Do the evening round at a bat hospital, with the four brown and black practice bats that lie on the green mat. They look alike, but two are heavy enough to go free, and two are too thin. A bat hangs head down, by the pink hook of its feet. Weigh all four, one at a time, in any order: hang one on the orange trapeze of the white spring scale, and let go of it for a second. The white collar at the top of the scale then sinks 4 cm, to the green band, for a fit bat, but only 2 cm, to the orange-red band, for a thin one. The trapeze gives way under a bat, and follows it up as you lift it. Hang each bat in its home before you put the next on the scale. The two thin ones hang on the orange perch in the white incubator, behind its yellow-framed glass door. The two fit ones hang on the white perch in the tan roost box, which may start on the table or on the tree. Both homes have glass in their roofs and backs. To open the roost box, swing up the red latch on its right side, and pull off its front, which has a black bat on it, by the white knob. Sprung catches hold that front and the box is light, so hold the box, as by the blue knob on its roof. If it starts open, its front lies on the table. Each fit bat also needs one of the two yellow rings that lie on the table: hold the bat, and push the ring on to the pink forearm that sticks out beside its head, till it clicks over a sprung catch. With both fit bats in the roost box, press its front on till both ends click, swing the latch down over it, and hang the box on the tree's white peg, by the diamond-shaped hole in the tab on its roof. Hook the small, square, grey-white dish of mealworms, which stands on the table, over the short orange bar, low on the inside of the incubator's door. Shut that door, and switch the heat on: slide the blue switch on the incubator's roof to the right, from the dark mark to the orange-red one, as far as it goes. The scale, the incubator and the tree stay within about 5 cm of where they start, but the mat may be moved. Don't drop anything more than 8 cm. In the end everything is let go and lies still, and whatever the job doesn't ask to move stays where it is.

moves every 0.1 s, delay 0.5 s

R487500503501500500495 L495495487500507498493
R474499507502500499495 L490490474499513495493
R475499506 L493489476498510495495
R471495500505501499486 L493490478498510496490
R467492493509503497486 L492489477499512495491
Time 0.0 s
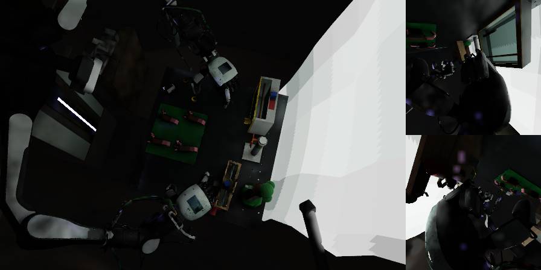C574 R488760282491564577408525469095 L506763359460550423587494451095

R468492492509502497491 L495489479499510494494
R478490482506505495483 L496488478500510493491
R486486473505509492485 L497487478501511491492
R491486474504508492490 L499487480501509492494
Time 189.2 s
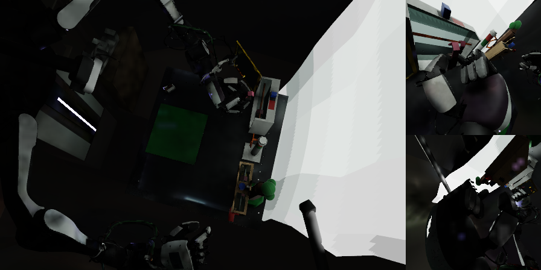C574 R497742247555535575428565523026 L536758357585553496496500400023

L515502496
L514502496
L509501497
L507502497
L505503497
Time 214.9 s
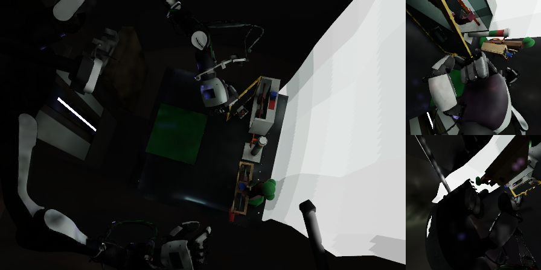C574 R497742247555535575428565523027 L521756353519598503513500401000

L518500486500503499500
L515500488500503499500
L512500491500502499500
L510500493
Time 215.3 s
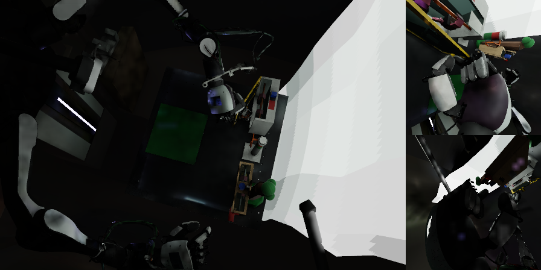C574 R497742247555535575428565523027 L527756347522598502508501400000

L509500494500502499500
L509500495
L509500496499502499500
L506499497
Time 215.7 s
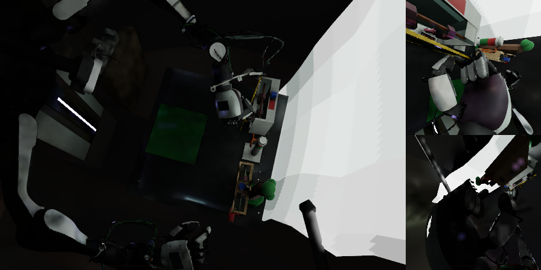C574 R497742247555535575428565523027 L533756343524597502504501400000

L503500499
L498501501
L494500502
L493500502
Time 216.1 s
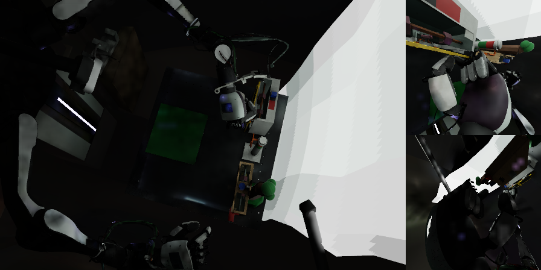C574 R497742247555535575428565523027 L537756341525597501501501400000

L492501503
L493501504
L493501504
L495502504
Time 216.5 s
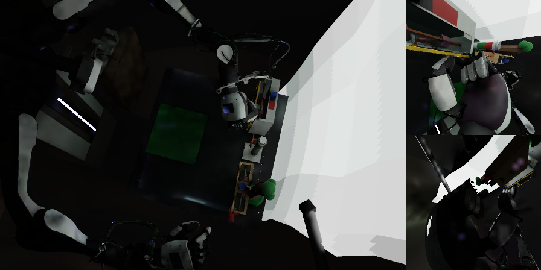C574 R497742247555535575428565523027 L537756340526597500500500400000

L498502503
L500502503
L500501502
L500501502
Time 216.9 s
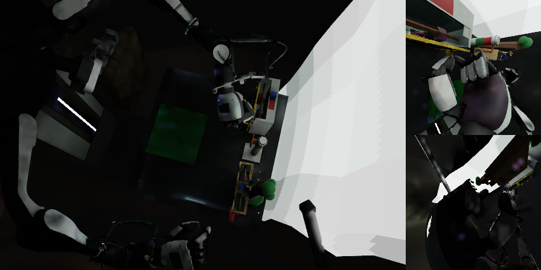C574 R497742247555535575428565523027 L534755340526597499499499400000

L500501502
L500501502
L500501502
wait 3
L505501499
L510501498
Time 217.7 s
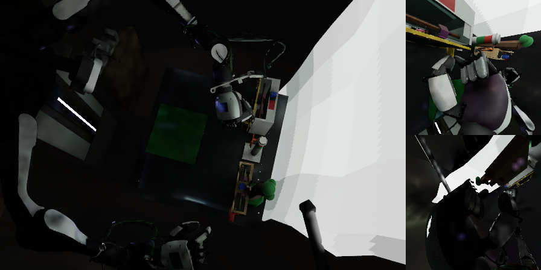C574 R497742247555535575428565523027 L533755340526597499499499400000

L512501498
L512500497500499500500
L508499496
L506499496
L505498496
L505498497
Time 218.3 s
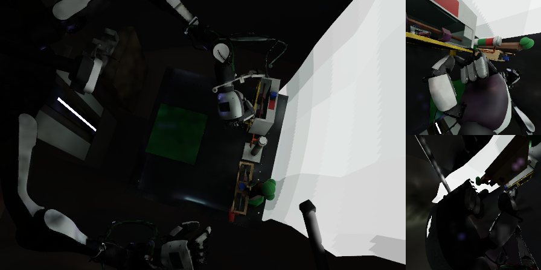C574 R497742247555535575428565523027 L535756341526597500500500400000

L504498497
L502498498
L495496499
L489494501
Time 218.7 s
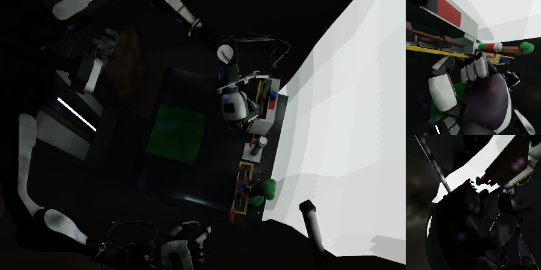C574 R497742247555535575428565523027 L538757341525597501501501400000

L484488502499502500507
L484484505500502499507
L488469513500504497515
L492457519500506496515
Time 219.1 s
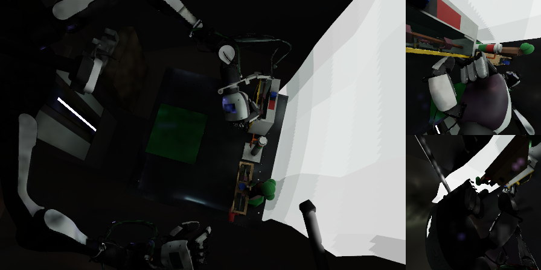C574 R497742247555535575428565523027 L539757341525597501501501400000

L504455529499506496523
L513460536499506496519
L526475531499505497519
L534487522499503498514
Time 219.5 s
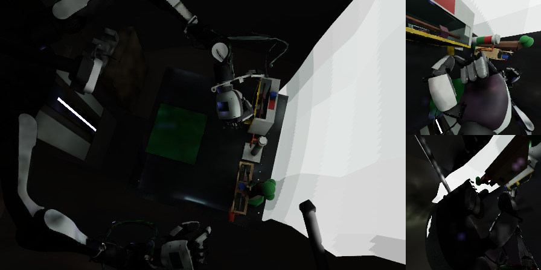C574 R497742247555535575428565523027 L533753342525597501498502400001

L533494514500502500510
L519496503500502501507
L515496495498502500506
L515497493498503499506
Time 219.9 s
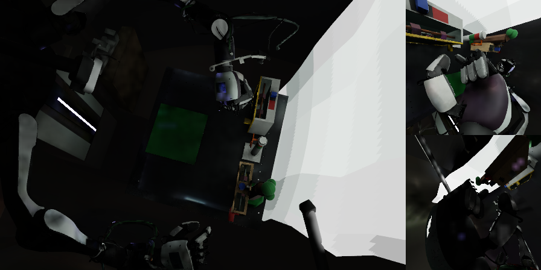C574 R497742247555535575428565523027 L533738351530595498488502401018

L515498494499502499505
L514498496499501500505
L511498496498501500500
L509498495
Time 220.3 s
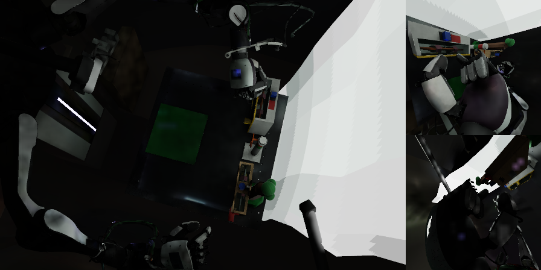C574 R497742247555535575428565523027 L544736357531595498486503401025

L508499496499501500500
L508500496500502499500
L508500497
L506500497
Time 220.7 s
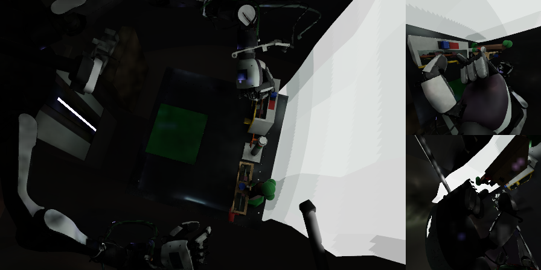C574 R497742247555535575428565523027 L549735356532595496483501401027

L503499497
L501499497
L500499498
L500499498
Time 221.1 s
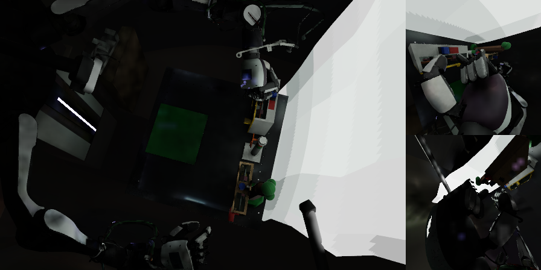C574 R497742247555535575428565523027 L552735356533594495482501402027

L500499498
hold
hold
hold
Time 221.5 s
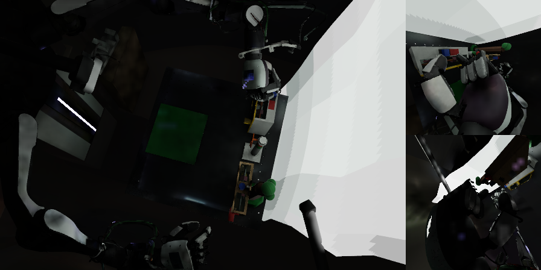C574 R497742247555535575428565523027 L554735355533594495482501402027

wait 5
L502506500498499494500
L504511499497499489500
L500513502499499493500
L501512506501498498500
L503508503500499498500
L504508501
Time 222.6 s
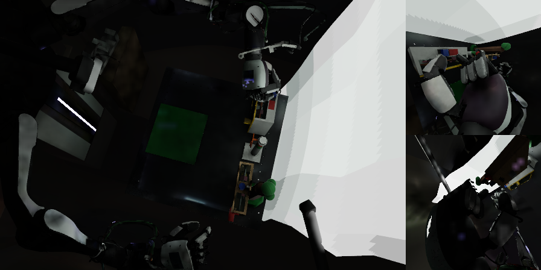C574 R497742247555535575428565523027 L554735354535594493481500402027

L502506501
L503505501
L503506499
L503507499
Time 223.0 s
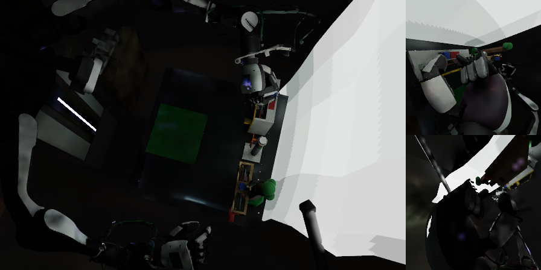C574 R497742247555535575428565523027 L555739354543590492482500402027

L502506499
L501503499500500500472
L500501499500500500472
L500501500500500500483
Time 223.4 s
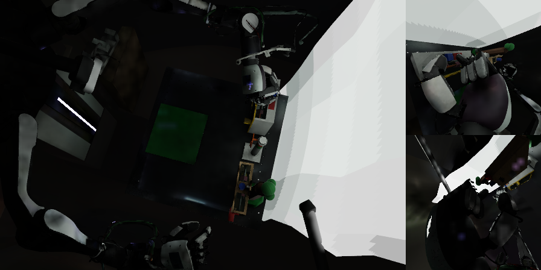C574 R497742247555535575428565523027 L556741354544589492482500402027

L500501501500500500490
L500501501500500500490
L500501501501499500490
hold
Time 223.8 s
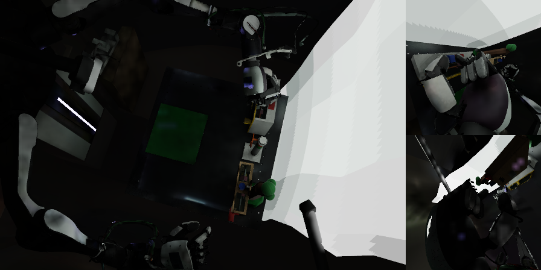C574 R497742247555535575428565523027 L557742354544589492482500402016

hold
hold
hold
L498500495
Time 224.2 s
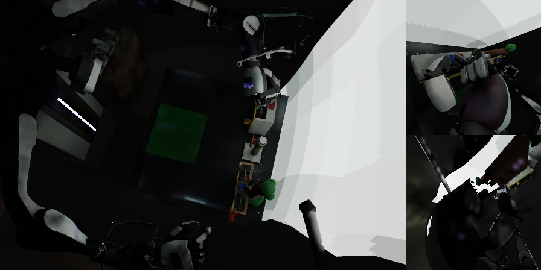C574 R497742247555535575428565523027 L557742354544589492482500402013

L497500489
L497501486
L496500482
L496501481
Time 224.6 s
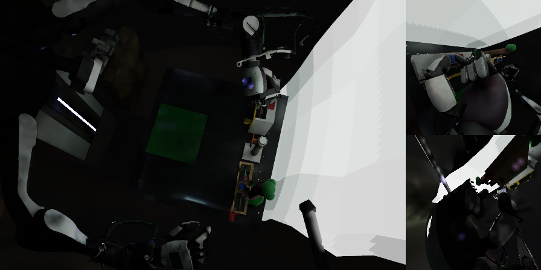C574 R497742247555535575428565523027 L557742354544589492483500401013

L496501481
L496500484
L497500488
L497500490
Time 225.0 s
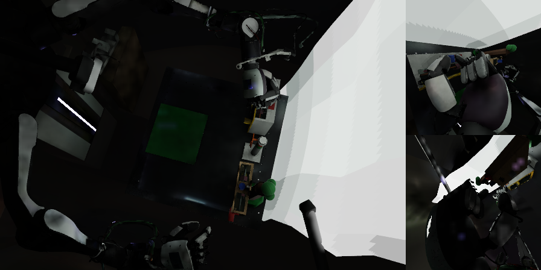C574 R497742247555535575428565523027 L556742352544589493484501401013

L498500491
L498501492
L499500494
L499500496500501500514
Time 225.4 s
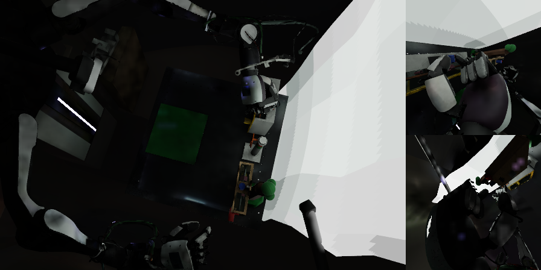C574 R497742247555535575428565523027 L555742347544589493484500401013

L499501498500501500505
L499501499499501500517
L500500500499501500516
L497493501500500500513
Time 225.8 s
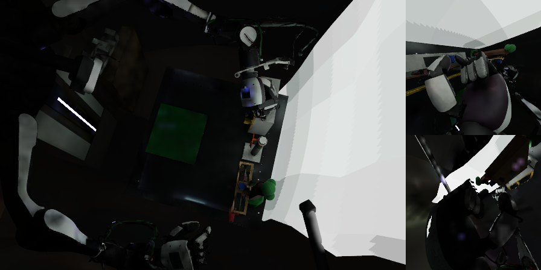C574 R497742247555535575428565523027 L555742345544589493484500401013

L494486501500500500509
L490480500499501499506
L489478502498500499505
L481483507
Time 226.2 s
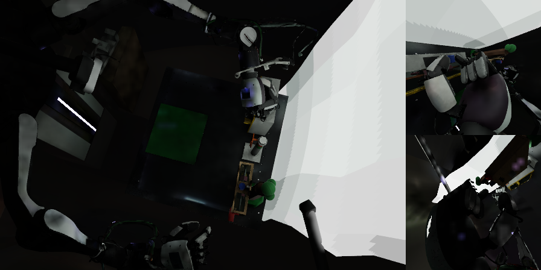C574 R497742247555535575428565523027 L555743345544589493483500401018

L474486509
L467490512
L464491513
L477494510
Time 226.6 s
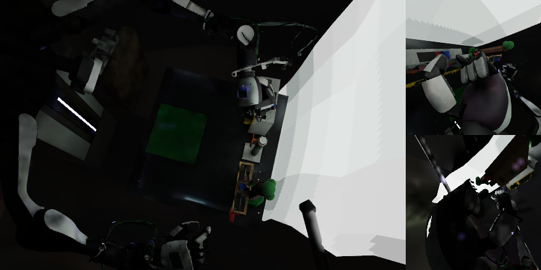C574 R497742247555535575428565523027 L551739344543590493482501402024

L480495510
L480495510
L477495507
L486496505
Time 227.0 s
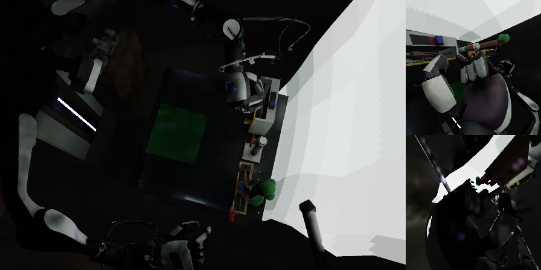C574 R497742247555535575428565523027 L541735346543590493482501402025

L489496505
L490496505
L489496504
L491497503
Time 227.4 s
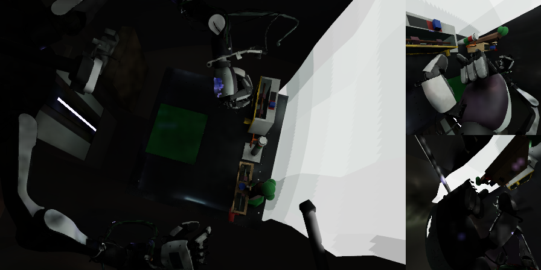C574 R497742247555535575428565523027 L532734349543590493482501402025

L492497503
L493497503
L493497503
L493497503
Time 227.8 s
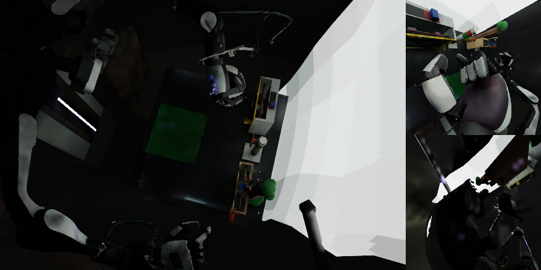C574 R497742247555535575428565523027 L527733351543590493482501402025

L496497502
L499498501
L500498500
hold
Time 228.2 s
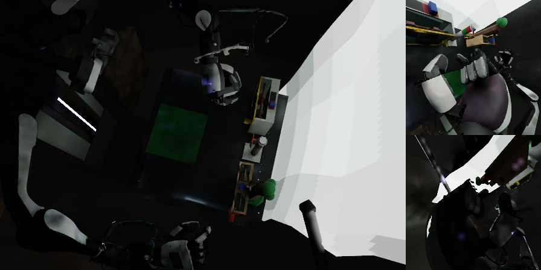C574 R497742247555535575428565523027 L524733352543590493482501402025

hold
hold
hold
hold
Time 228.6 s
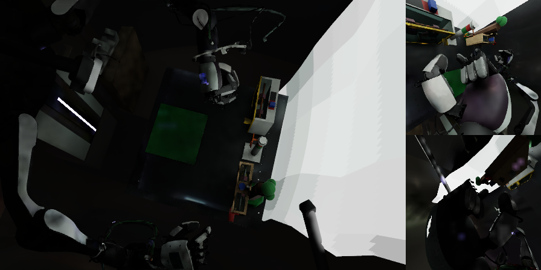C574 R497742247555535575428565523027 L522732352544590493482501402025

hold
hold
hold
hold
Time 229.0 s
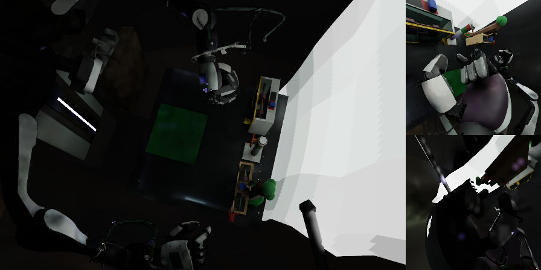C574 R497742247555535575428565523027 L522732352544590493482501402025

hold
hold
hold
hold
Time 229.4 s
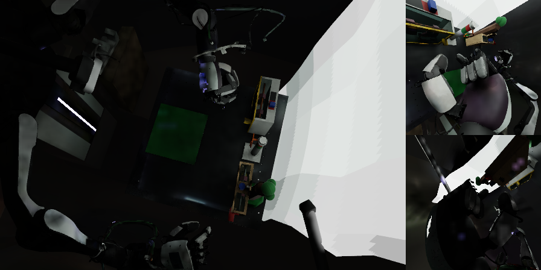C574 R497742247555535575428565523027 L522732352544590493482501402025

hold
hold
hold
hold
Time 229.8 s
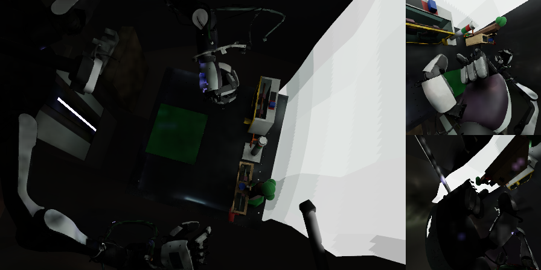C574 R497742247555535575428565523027 L522732352544590493482500402025

done
